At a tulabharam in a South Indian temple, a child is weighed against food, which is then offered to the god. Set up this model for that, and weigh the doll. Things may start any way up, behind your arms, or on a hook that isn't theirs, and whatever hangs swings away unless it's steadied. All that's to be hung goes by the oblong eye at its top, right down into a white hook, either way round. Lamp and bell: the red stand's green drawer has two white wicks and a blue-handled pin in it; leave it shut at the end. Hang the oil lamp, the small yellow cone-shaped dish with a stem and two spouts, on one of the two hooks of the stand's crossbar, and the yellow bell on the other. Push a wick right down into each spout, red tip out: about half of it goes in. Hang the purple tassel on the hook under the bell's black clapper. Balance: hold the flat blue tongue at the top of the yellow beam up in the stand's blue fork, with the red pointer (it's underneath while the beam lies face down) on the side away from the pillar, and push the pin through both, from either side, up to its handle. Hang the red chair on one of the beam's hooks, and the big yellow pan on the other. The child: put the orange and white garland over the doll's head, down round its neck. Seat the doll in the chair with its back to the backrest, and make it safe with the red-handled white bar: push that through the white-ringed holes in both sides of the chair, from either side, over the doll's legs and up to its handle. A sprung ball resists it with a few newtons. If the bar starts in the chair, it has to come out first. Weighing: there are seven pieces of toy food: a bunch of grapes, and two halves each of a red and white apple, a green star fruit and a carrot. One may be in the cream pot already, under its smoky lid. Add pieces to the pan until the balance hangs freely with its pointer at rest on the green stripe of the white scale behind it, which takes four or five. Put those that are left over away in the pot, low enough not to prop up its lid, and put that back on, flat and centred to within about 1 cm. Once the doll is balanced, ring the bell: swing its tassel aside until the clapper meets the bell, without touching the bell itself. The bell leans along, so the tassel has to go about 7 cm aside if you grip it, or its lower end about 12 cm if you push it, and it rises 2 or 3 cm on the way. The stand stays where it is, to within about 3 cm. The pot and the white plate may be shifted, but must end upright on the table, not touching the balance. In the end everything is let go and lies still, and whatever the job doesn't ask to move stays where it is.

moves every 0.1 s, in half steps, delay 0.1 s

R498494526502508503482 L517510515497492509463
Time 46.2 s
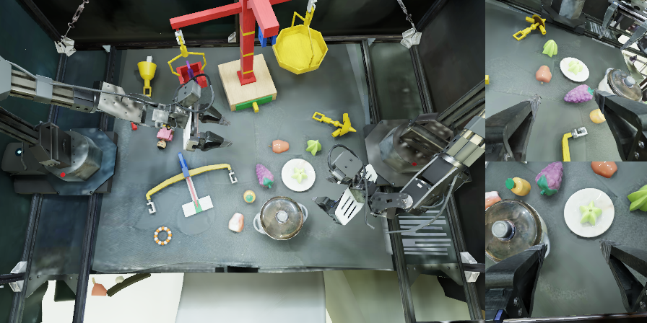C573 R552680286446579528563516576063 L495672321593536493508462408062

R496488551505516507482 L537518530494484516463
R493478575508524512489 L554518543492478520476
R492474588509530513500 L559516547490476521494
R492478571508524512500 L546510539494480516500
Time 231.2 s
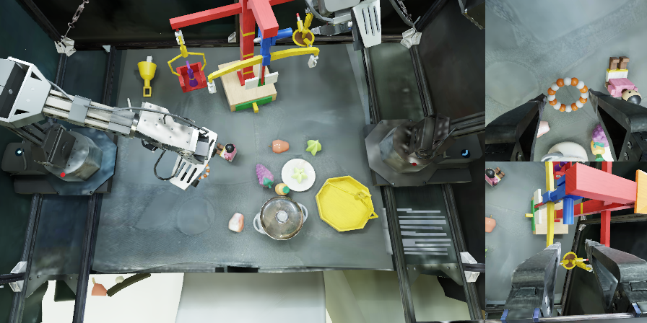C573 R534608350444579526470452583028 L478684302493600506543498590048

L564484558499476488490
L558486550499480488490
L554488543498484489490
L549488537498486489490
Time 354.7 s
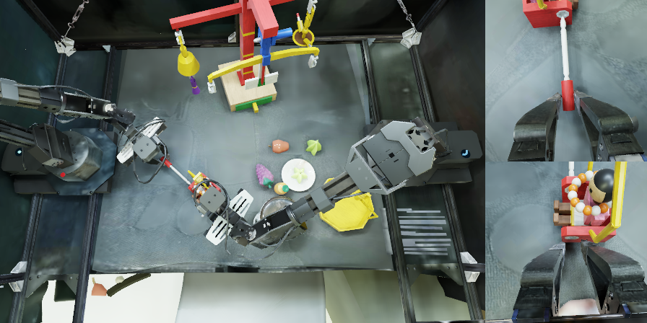C573 R481703280444571542562502579017 L446701312544583466432505427012

hold
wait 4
L503500498
L505500494
L507502493
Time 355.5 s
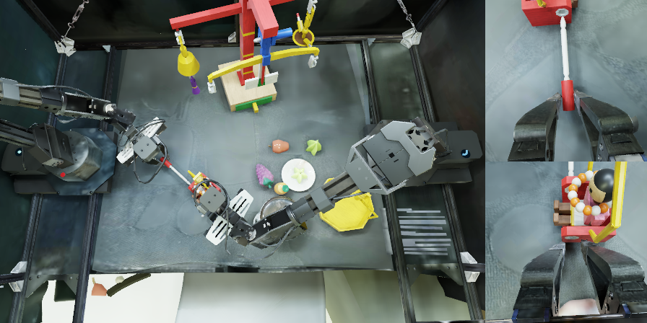C573 R481703280444571542561502579017 L446701312544583466433505426012

L508500490
L509500492
L510498490
L513498491
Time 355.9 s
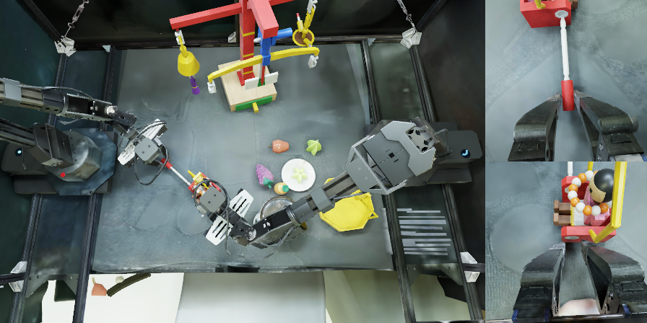C573 R481703280444571542561502579017 L446702310543583466433505426012

L516496492
L519494489
L521494488
L519494492
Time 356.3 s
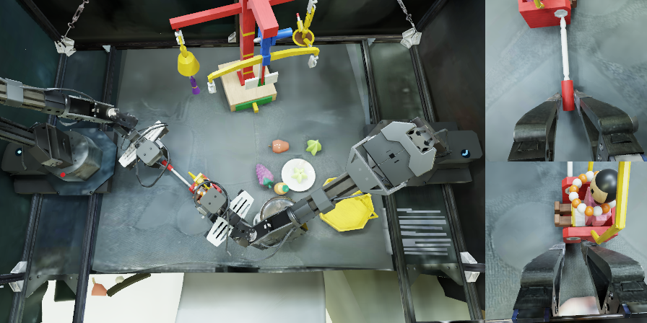C573 R481703279444572542561502579017 L447703309543584466433504426012

R497498507 L515492494
R497498509 L517492496
R497498509 L514492495
R497498507 L514492495
R497498507 L515490494
R497498507 L515490497
R496498508 L514492495
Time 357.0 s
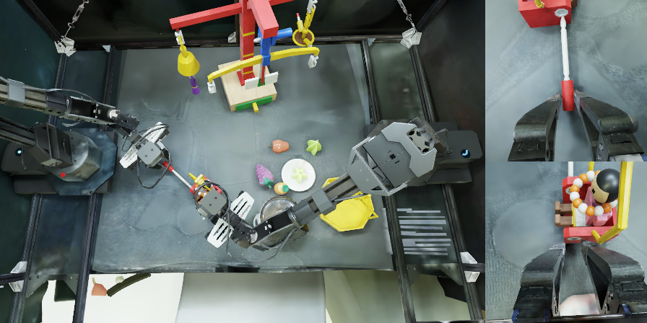C573 R481703278444572541561502579017 L447703309542584466433504426012

R496496508 L515492497
R497498507 L515492497
R496498508 L514490495
R496498508 L515490497
R496498508 L512492497
R497498507 L509490499498498497490
R496498508 L507486503497496495490
R496498508 L503486505497496495490
R496498508 L500484507499494496490
R496498508 L495486506499494496490
